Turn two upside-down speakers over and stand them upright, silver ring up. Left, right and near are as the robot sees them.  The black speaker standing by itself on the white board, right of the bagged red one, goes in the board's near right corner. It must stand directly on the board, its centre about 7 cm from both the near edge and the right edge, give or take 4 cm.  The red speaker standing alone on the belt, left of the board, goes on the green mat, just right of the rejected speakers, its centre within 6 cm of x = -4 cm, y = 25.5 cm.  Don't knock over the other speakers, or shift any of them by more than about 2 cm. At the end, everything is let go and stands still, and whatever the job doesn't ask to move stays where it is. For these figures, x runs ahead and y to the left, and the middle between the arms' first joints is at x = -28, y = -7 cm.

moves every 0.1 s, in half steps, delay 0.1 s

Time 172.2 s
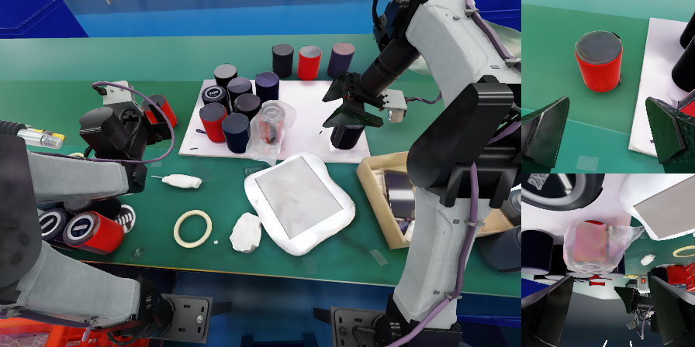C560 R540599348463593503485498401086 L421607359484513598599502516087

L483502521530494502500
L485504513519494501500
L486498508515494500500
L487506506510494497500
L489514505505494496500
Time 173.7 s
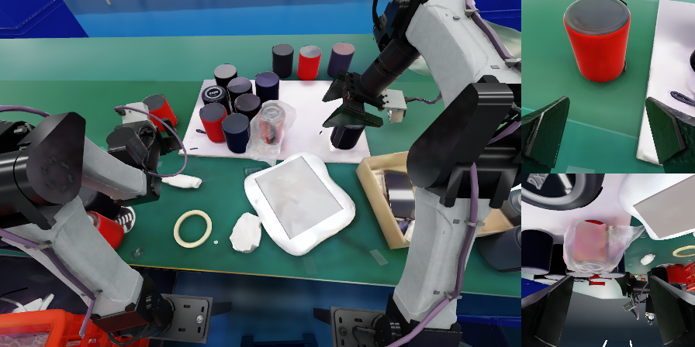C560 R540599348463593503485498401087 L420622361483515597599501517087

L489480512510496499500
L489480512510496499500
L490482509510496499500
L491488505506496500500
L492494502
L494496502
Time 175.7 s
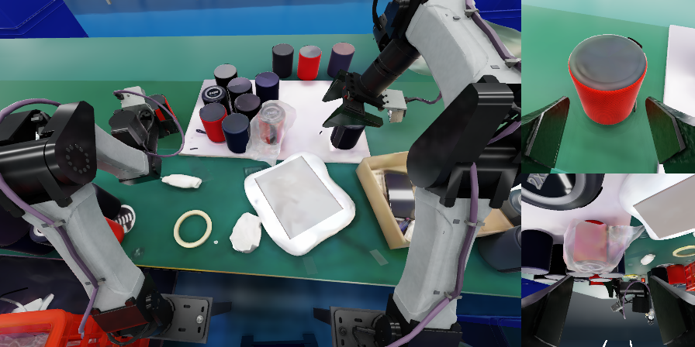C560 R540599348463593503485498401087 L414621379480509598598500520087

L495536535489500497500
L496530528491500498500
L497528526491502498500
L499528519491502498500
L500524515493502498500
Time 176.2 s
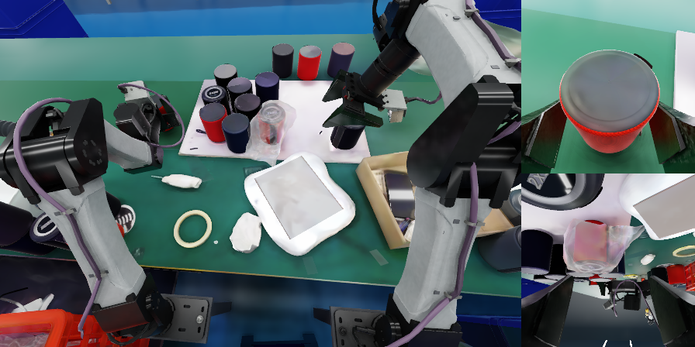C560 R540599348463593503485498401087 L412623386480509598598500520087

L499522513493502498500
L499520513493502498500
L500518515494502500500
L502518514496502499500
L502522508493502498500
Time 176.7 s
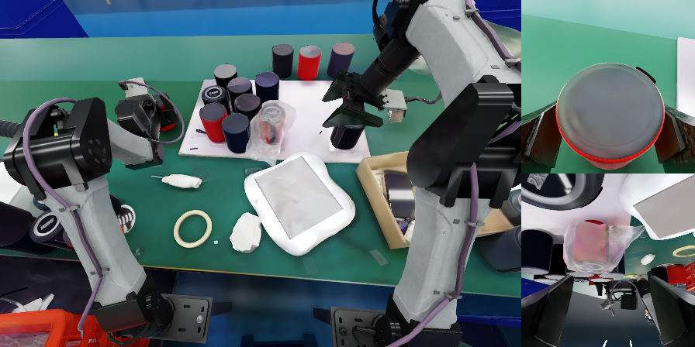C560 R540599348463593503485498401087 L411622389480507598598500520087

L504524501491502498500
L504520499491502498500
L504520499493502498500
L504520499491502498500
L506520498491502498500
L504518499493502498500
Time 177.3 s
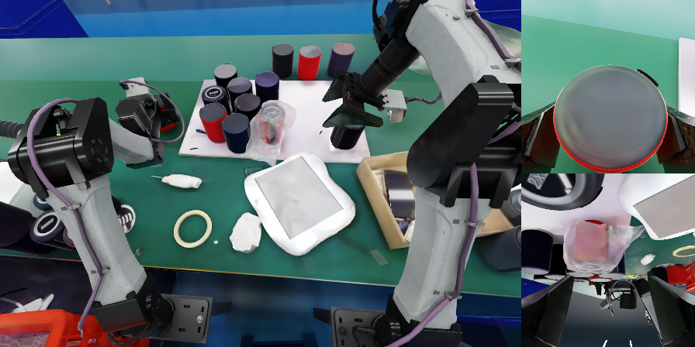C560 R540599348463593503485498401087 L411623390480508598598500520087

L504514499
L504508499
L504504499
hold
hold
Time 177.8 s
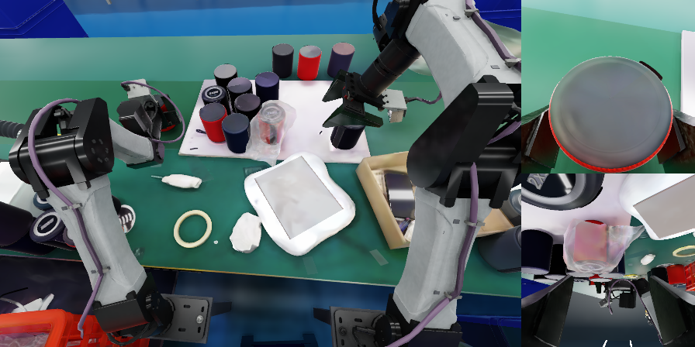C560 R540599348463593503485498401087 L411625390480510597598500520087

hold
L502498499500500500460
L502498499500500500460
L500498500501498502460
L500498500501498502460
L498498501501498502460
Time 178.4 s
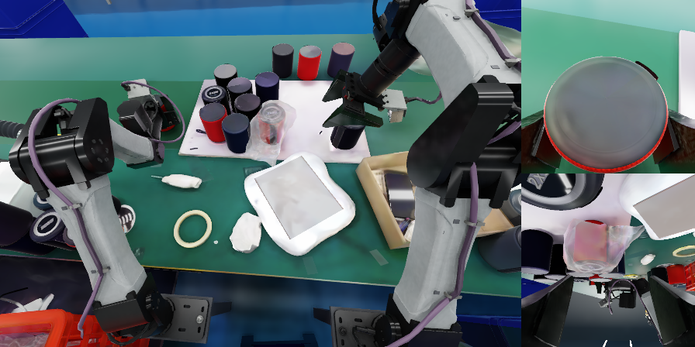C560 R540599348463593503485498401087 L412625390481510598598499519079

L498456507514498504490
L496414514527498507490
L497418511516500504490
L499422511505500503490
L499408504489500499490
L501396498476502494490
L502392487467502493490
L503392480465502493490
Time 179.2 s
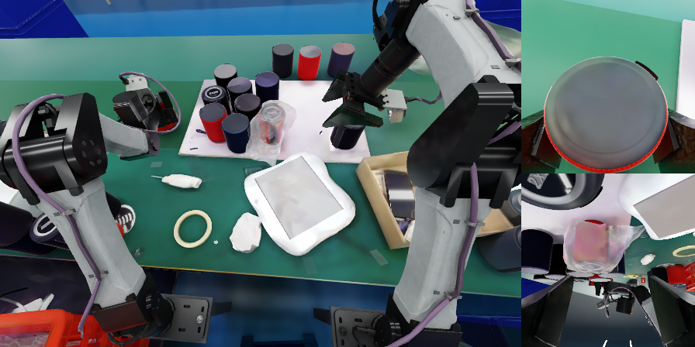C560 R540599348463593504485498401087 L412623388482528594598499520079

L501406468465502493490
L500426456460504493490
L500442442459504493490
L498448434457502494490
L498448428459504493490
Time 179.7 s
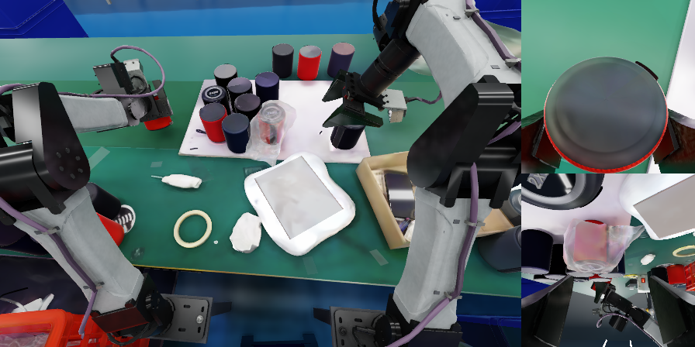C560 R540599348463593504485498401087 L412622380484559579598498521079

L500442427461504494490
L499440423461504494490
L502442418461504494490
L501444416459506495490
L501452410457506494490
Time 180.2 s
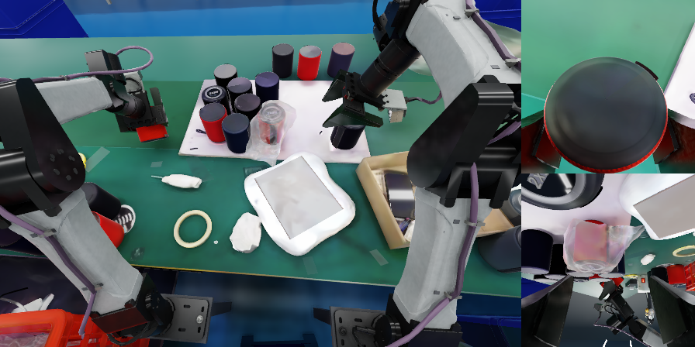C560 R540599348463593504485498401087 L413623366488582556597499522079

L501458408455504494490
L502472404452504493490
L505488401447504490490
L504502399441504490490
L504512397437504489490
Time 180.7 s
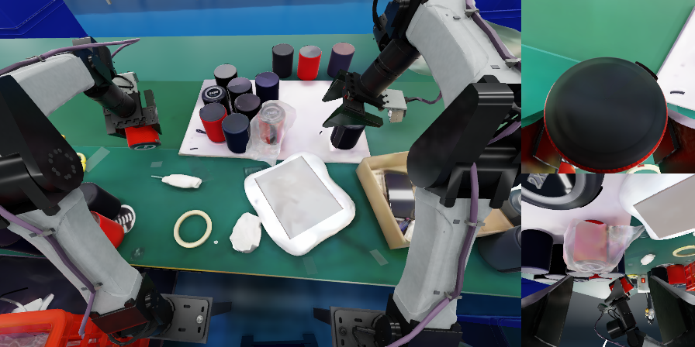C560 R540599348463593504485498401087 L413619353493594533597499522079

L505512395434504488490
L508506398434506488490
L509498402434506486490
L509496416440506486490
L510496426442504485490
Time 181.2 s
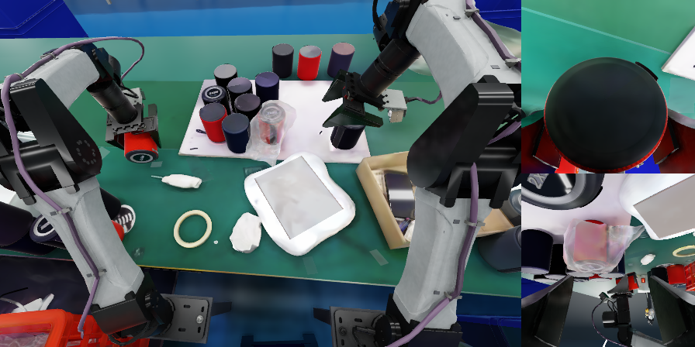C560 R540599348463593504485498401087 L413624344499600503598500522079

L506504448457504489490
L503510468471504492490
L503502466477504494490
L505502459477504494490
L509506450475504493490
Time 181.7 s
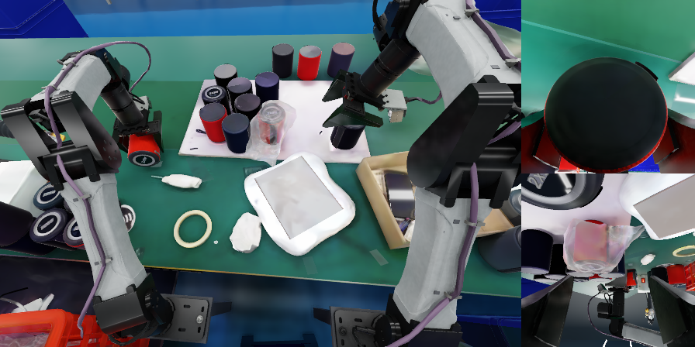C560 R540599348463593504485498401087 L413629345502600493598500522079

L509510445473504491490
L511514443473504491490
L509510450477504492490
L507504459482504495490
L504500470488504495490
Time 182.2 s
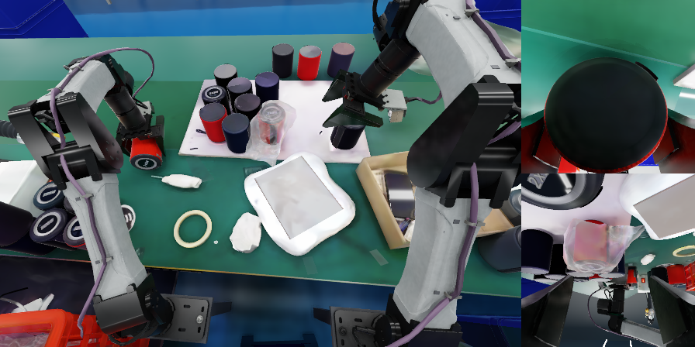C560 R540599348463593504485498401087 L413632344503599489598500522079

L502502477491504496490
L501502481493504498490
L500500479493504496490
L503498474491504496490
L504496472488504495490
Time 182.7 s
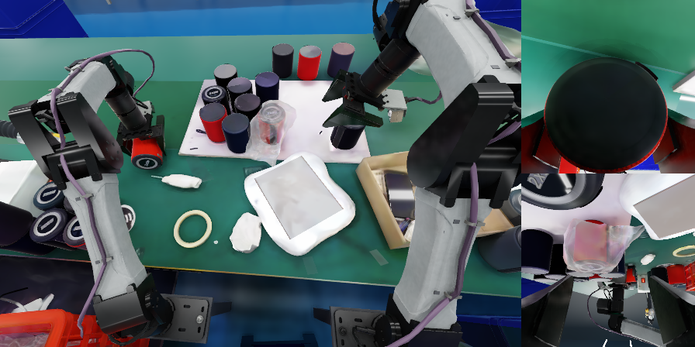C560 R540599348463593504485498401087 L413633345502600492598500522079

L503494468486504496490
L504492470486504496490
L504492470486504496490
L504492470488504495490
L504494472488502495490
L504494476491502496490
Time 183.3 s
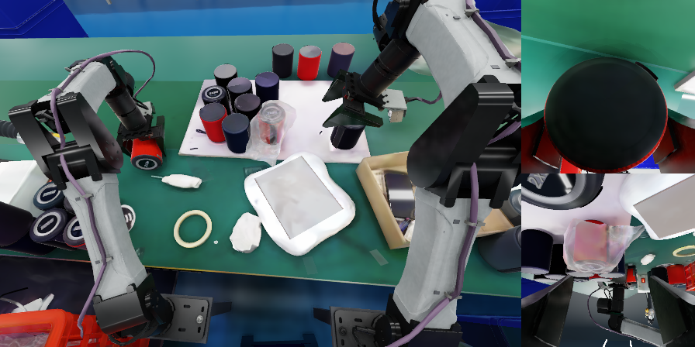C560 R540599348463593504485498401087 L413633344503599490598499521079

L505496480493500498490
L505498488
L505496495
L502492501
L501492504
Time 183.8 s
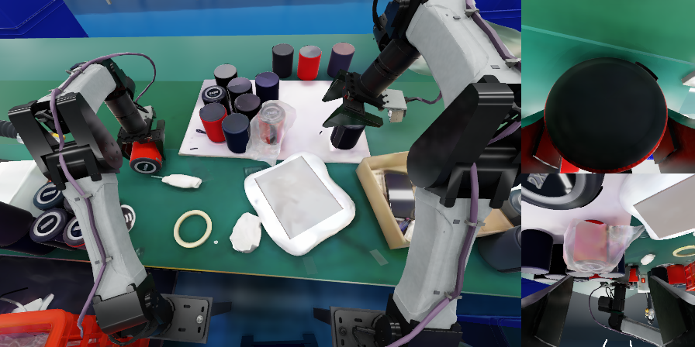C560 R540599348463593504485498401087 L413634341504599486598499520079

L501492504
L501492504
L501492504
L501492504
L501494504
L501494502
L501494504
L501494502502500499514
L499494504502500499508
L499494504502500499507
L500494506
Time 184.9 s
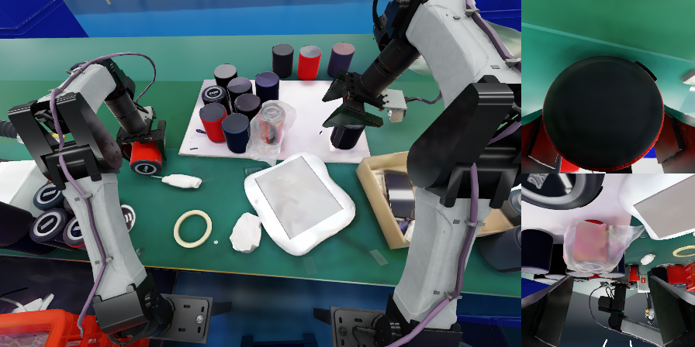C560 R540599348463593504485498401087 L413633340504599485598499520085

L498496509
L498496509
L501490498498500501500
L506484484493500498500
L500486515506500500500
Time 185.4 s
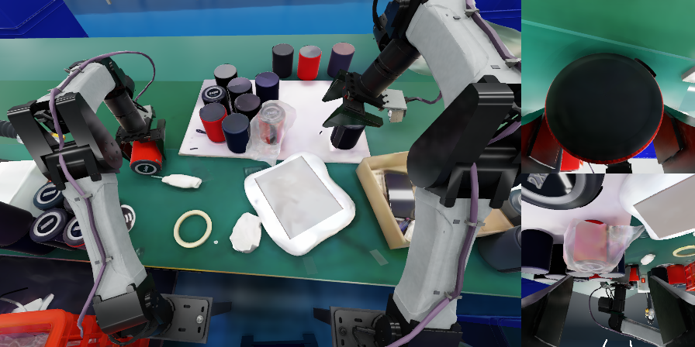C560 R540599348463593504485498401087 L413632340504599485598499520085

L493492548521500502500
L489496557526500503500
L492488552537500504500
L495476549545502506500
L497462547557502509500
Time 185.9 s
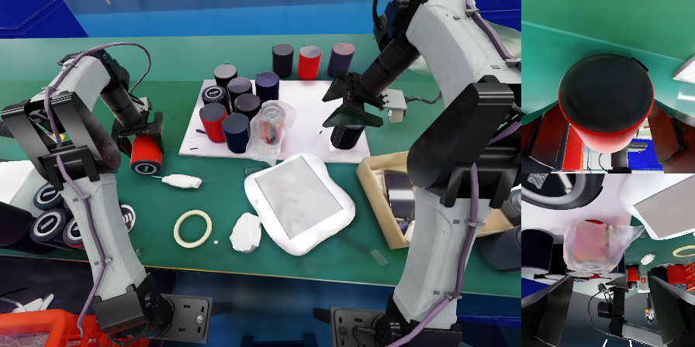C560 R540599348463593504485498401087 L413628344502600495598499520085

L492456559565502510500
L490468559570502511500
L489484557569502509500
L488490553567504510500
L483486559570504511500
